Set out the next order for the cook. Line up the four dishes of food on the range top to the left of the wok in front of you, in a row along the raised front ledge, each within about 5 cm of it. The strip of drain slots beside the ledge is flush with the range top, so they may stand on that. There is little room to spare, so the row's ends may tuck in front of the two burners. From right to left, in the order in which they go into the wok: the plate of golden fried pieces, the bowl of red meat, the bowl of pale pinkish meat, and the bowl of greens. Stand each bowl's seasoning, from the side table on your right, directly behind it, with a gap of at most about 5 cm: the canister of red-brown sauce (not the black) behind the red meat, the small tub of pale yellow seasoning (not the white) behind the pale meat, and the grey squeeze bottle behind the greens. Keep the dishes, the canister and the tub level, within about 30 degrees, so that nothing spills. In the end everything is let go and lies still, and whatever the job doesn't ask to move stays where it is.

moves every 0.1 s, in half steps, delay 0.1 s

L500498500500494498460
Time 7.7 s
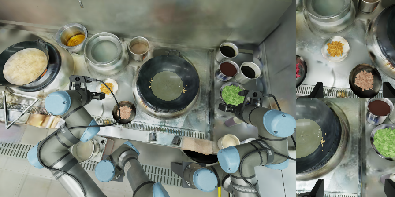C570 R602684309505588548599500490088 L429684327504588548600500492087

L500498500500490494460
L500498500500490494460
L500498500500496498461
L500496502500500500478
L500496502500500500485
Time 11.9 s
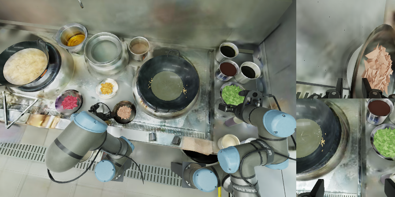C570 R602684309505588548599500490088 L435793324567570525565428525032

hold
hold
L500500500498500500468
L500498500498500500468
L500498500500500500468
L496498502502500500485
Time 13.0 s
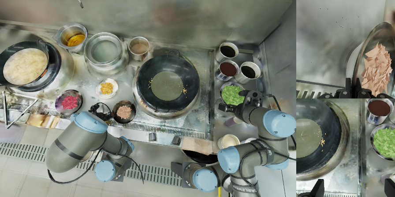C570 R602684309505588548599500490088 L434789325567570525564428527008

L464392536502482500492
L479438519502490500492
L492482506
L496498502
L496498502
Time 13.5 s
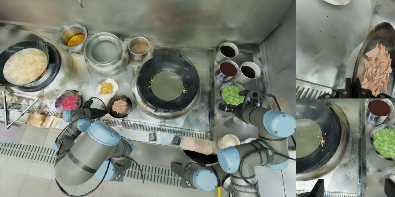C570 R602684309505588548599500490088 L430776329565569531562428531008

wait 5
L496500504500498502492
L487496513498492502492
L471488527496484504492
L458478540496476506492
L444470553496468506492
L437460559496462506492
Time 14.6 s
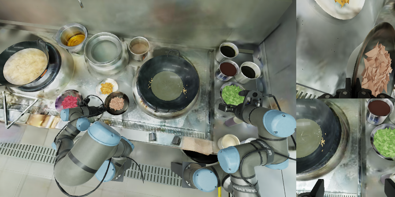C570 R602684309505588548599500490088 L424773334559572536560430539008

L431452565498458504492
L429442565500456504492
L433438565502456502492
L435432561502456500492
L443432557504460498492
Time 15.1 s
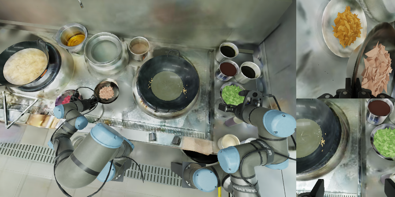C570 R602684309505588548599500490088 L409762348543573553546432557008

L450434550506464496492
L462442540508472496492
L471454529506478496492
L483470519504486498492
L490484508502494500492
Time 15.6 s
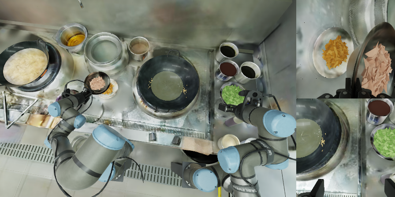C570 R602684309505588548599500490088 L399750358531570564529429564008

L498494502
hold
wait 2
L498500502498498500492
L488510509496494500492
L475524517492488502492
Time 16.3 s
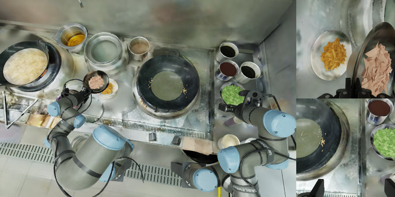C570 R602684309505588548599500490088 L398748359529570565528428564008

L459540528488484503492
L448550537486478503492
L438560545486472505492
L432568551486464505492
L429574559488460507492
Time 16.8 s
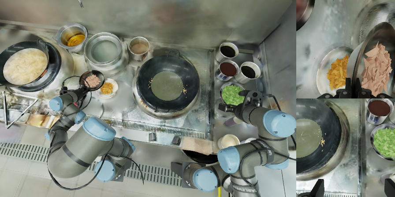C570 R602684309505588548599500490088 L387758366517576563518435574008

L427576564490454504492
L429578563494452506492
L433576563500450504492
L439574561504450504492
L447568559510452504492
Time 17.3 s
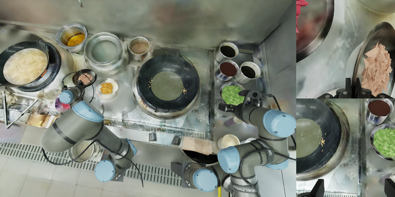C570 R602684309505588548599500490088 L371774380491579561493439579008

L456562552512454503492
L466556544514458503492
L476550535514462501492
L483540527514470499492
L489530519512478499492
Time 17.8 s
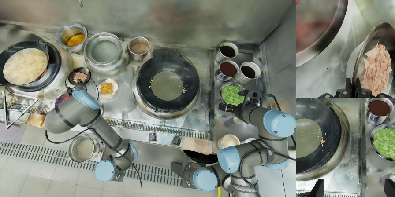C570 R602684309505588548599500490088 L363786390469572562470431566008

L493520512508486500492
L498510504502492500492
L500506502
hold
hold
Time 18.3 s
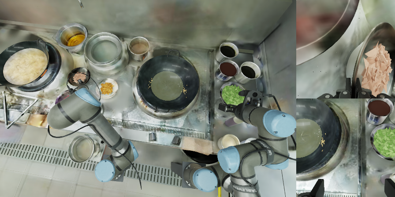C570 R602684309505588548599500490088 L361790392464570562464428560008

hold
L500504498
L500506498
L500508498
L500508500
L500506500
L500506500
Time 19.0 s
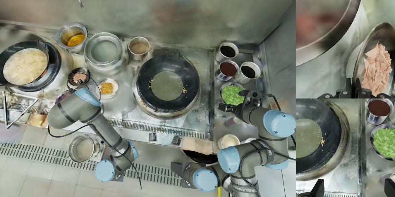C570 R602684309505588548599500490088 L361791392464570562464428560008

L500506500
L500506500
L500506500
L500506500
L500506500
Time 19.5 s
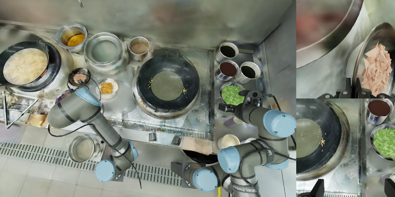C570 R602684309505588548599500490088 L361792392464570562464428560008

hold
hold
hold
hold
L500502500500500500524
L500500500500500500524
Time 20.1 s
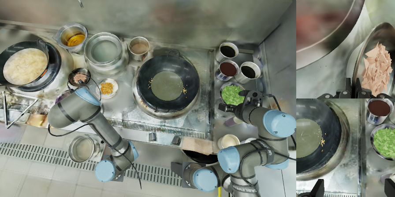C570 R602684309505588548599500490088 L361792392463570562464428560008

L500500500500500500524
L500498500500500500513
hold
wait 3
L505478488
L522434457
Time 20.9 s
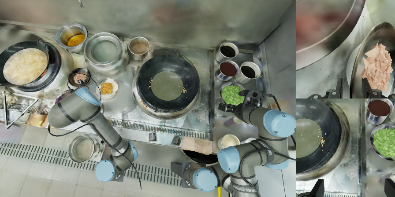C570 R602684309505588548599500490088 L361792392463570562464428560031

L548388414
L571368383
L574384378
L558426407
L530470453
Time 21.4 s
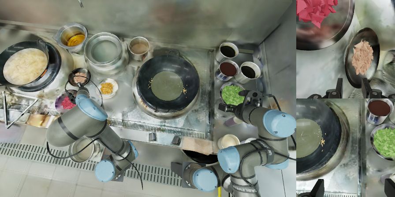C570 R602684309505588548599500490088 L373768373463569562464428559031

L511496485
L504506496
L504506496
L504506496
L504506496
L502504498
hold
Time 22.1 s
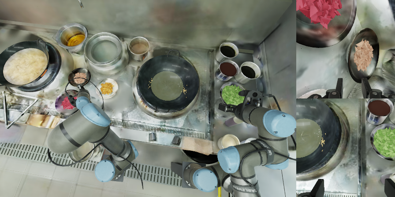C570 R602684309505588548599500490088 L375766369463570562464428560031

hold
L500502500498506504492
L500500500496510506492
L500498500496508506492
hold
hold
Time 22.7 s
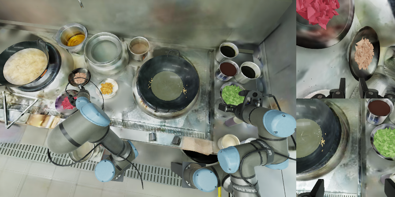C570 R602684309505588548599500490088 L375766369464570562469429563023

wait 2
L500502498
L504514496496508500500
L510532490492516498500
L517554483488526497500
L525566475488532497500
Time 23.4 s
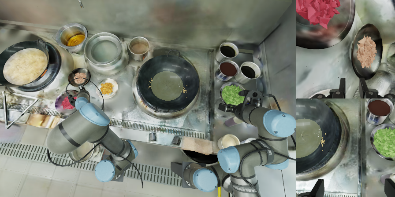C570 R602684309505588548599500490088 L376769368468572562472430566023

L531572471490538494500
L537574468492544494500
L542572466494546492500
L548566464498548494500
L552556463504546492500
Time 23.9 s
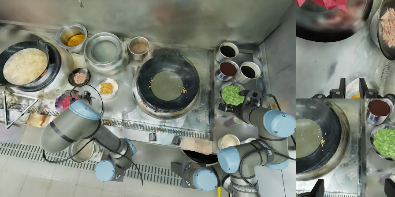C570 R602684309505588548599500490088 L384784362491576564493436576023

L552548465510544492500
L551536470514540491500
L547526472518536493500
L541514476520530495500
L535508480520526497500
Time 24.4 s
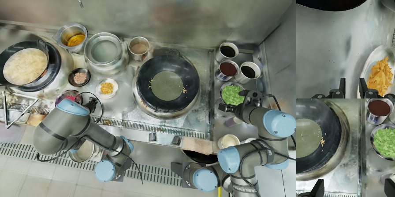C570 R602684309505588548599500490088 L395792355516570570513429569023

L527502485516520497500
L520500489514514497500
L512500493508508498500
L508502496
L504502498
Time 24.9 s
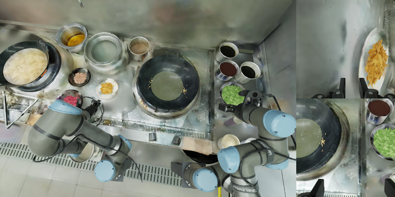C570 R602684309505588548599500490088 L399793353526562574520421559023

hold
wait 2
L503504516
L514512551
L528522587
L528522585
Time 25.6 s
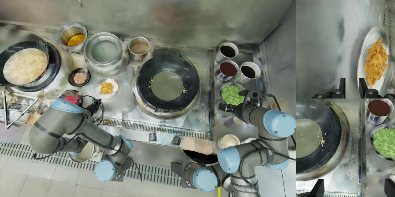C570 R602684309505588548599500490088 L402795360527562574520421558023

L516512549
L501504516
L496500504
L496500504
L496500504
L496500504
hold
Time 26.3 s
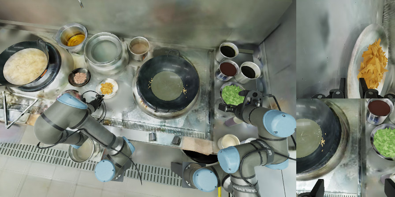C570 R602684309505588548599500490088 L405796366527562574520421559023

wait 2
L500500504
L500502504
L502502506
L502502504
L502500506
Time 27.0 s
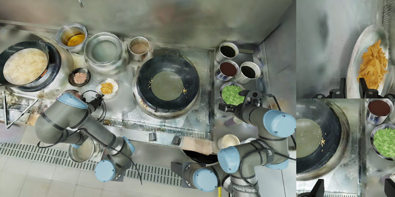C570 R602684309505588548599500490088 L405796367527562574520421558023

hold
hold
hold
hold
L500500500500500500476
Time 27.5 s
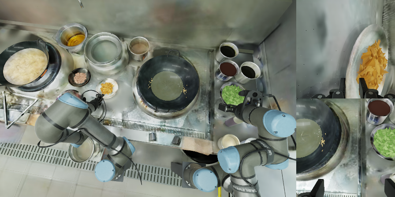C570 R602684309505588548599500490088 L405796367527562574520421559023

L500498500500500500476
L500498500500500500477
L500500500500500500492
L500500500500500500492
L500500500500500500492
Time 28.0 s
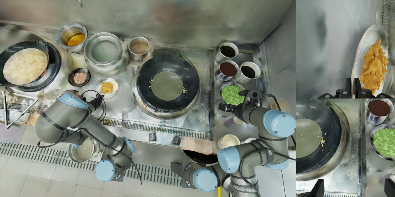C570 R602684309505588548599500490088 L405796367527562574520421558008

L500496500
L498490496
L498478492500504500492
L497466486498506502492
L501454480498508500493
L505446474496508500494
L506438468498510500495
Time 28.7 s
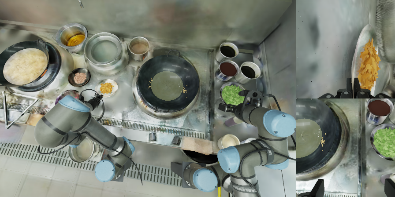C570 R602684309505588548599500490088 L404790365529563572523422559005

L514432463498512500495
L520428457500512500495
L528426453500512500495
L533426446500514500495
L539428444502514498495
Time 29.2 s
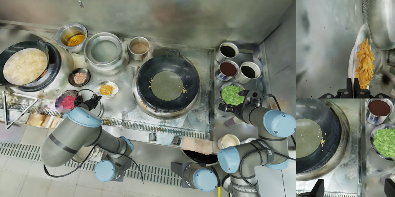C570 R602684309505588548599500490088 L407774357535564569528423557005

L547432444502514498495
L553438443504512498495
L555444445504512498495
L558452447504510498495
L556458451504510498495
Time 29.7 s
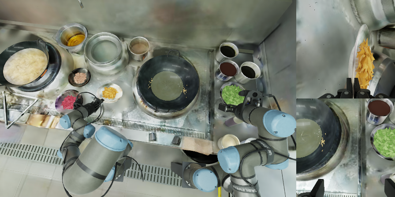C570 R602684309505588548599500490088 L418760344543562566533422553005

L554464455504508498495
L548472462504506496495
L543480470504504498495
L533486478504504498495
L521492487
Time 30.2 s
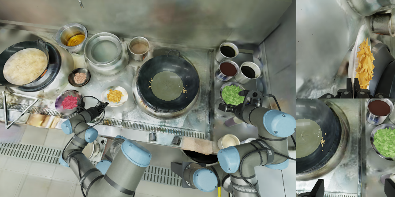C570 R602684309505588548599500490088 L428753336547560565535420549005

L510498494
L506502498
L504502498
L504502498
L504502498
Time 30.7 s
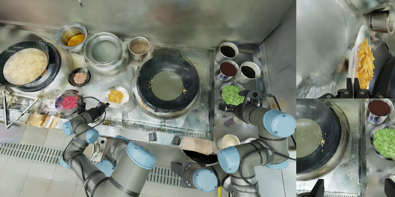C570 R602684309505588548599500490088 L429752335548559565535419548005

L502502500
L502502500
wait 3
L502504500500504500495
L506516498498512500495
L512534495496524502495
L514546493496536504495
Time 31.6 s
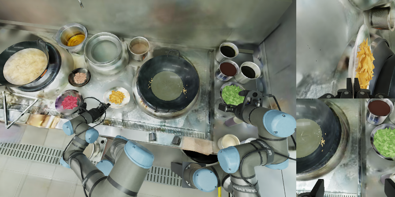C570 R602684309505588548599500490088 L431754334551559562536419547005

L521560487496546502495
L527570483498554500495
L533578476500560498495
L537578472504562496495
L537576468504562492495
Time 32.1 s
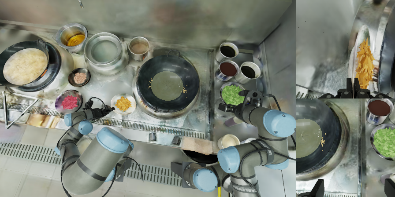C570 R602684309505588548599500490088 L438769330571560538551420531005

L535570468505556488495
L531560471505548488495
L523546475506536490495
L513528485504524494495
L502512496502512498495
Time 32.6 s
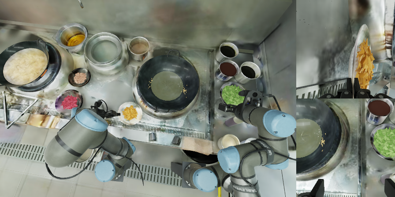C570 R602684309505588548599500490088 L446783323585552510552415508005

hold
L496500502
L496500502
L496500502
L496498502
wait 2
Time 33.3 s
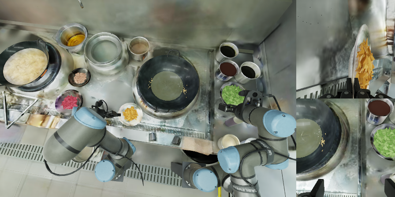C570 R602684309505588548599500490088 L446784323585552508551414506005

hold
L500510500
L500520500
L500526500
L504524498
L506522496
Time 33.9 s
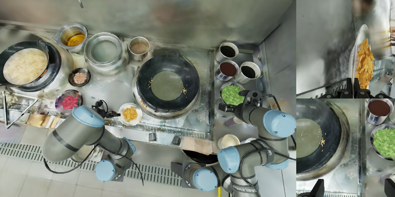C570 R602684309505588548599500490088 L445786324585552508552415505005

L506520496
L506516494
L506514494
L506514494
L506514496
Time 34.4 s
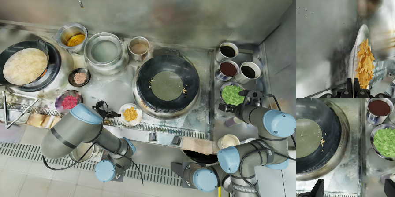C570 R602684309505588548599500490088 L445790324585552508552415505005

L506514496
L506512494
L506512494
L506510494
L506510496
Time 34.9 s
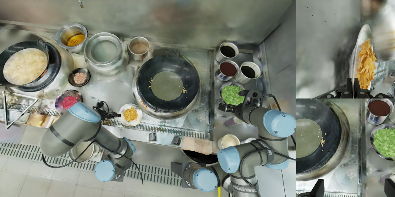C570 R602684309505588548599500490088 L445792324585552508552415505005

L506508496
L506508496
L506508494
L506508494
L506508494
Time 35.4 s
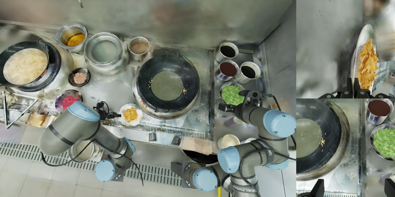C570 R602684309505588548599500490088 L445794324585552508552415505005

L506508496
L506508496
L506508496
L506508496
L506508496
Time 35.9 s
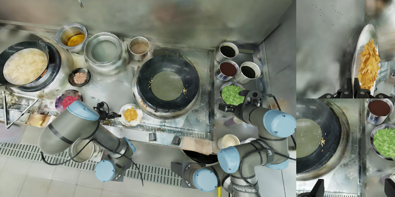C570 R602684309505588548599500490088 L445795324585552508552415505005

L506506494
L506504494
L506504494
L506502496
L506502496
L506502496
L504502496
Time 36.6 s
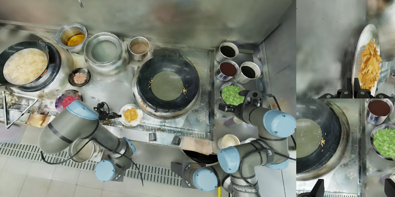C570 R602684309505588548599500490088 L445796323585552508552415506005

hold
hold
L500498500500500500518
L500498500500500500518
L500498500500500500519
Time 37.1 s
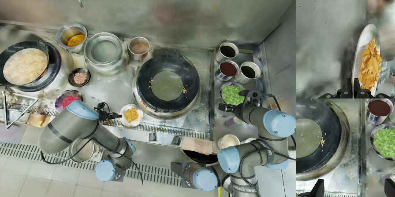C570 R602684309505588548599500490088 L446796323585552508552414506010

L500498502502500500508
hold
hold
L480496499
L442486495
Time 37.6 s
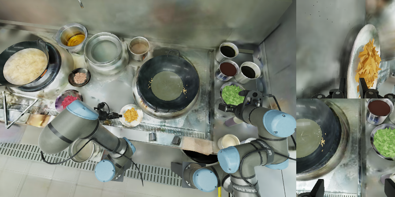C570 R602684309505588548599500490088 L446796323585552508551414505024

L424482494
L444486499
L480496501
L494500504
L496500504
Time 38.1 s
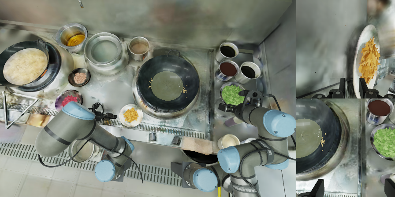C570 R602684309505588548599500490088 L436794322585551508551414505024

L496500504
L496500502
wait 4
L492496498492502502500
L474484497477508511500
L448466494457514524500
L426442496444518537500
L418424498442518545500
